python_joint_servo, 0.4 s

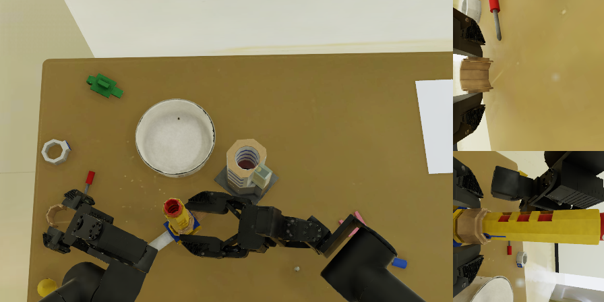R joints -4 -30 44 -85 -13 -15 35, 319 45 81, 22 94 -26, 97 -23 1, 47. L joints -16 36 -65 -94 -102 35 -91, 364 304 24, 35 60 -72, -87 50 0, 47. Camera 154 -16 1156, 27 -3 -96, -10 -100 0
right.servo_j([-0.070, -0.531, 0.767, -1.480, -0.227, -0.258, 0.615])
right.gripper.move(0.047)
left.servo_j([-0.281, 0.630, -1.127, -1.635, -1.785, 0.611, -1.591])
left.gripper.move(0.047)

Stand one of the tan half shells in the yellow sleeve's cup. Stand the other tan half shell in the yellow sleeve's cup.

right.servo_j([-0.074, -0.520, 0.769, -1.456, -0.223, -0.275, 0.619])
right.gripper.move(0.002)
left.gripper.move(0.003)
